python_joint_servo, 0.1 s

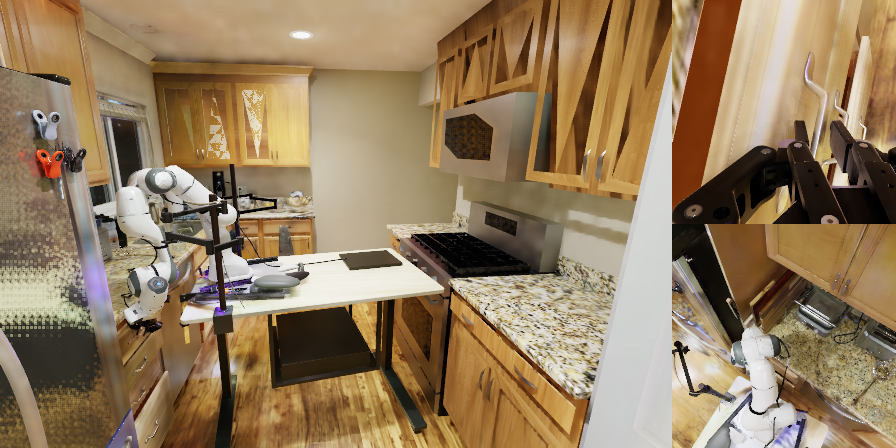R joints 37 43 9 -134 -87 137 41, 322 219 -114, 41 -43 -81, -91 -7 -42, 20. Camera -204 1583 663, -24 -94 -24, -97 25 0
arm.servo_j([0.638, 0.754, 0.165, -2.339, -1.522, 2.386, 0.710])
arm.gripper.move(0.020)

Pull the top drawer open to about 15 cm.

arm.servo_j([0.642, 0.759, 0.166, -2.333, -1.521, 2.376, 0.711])
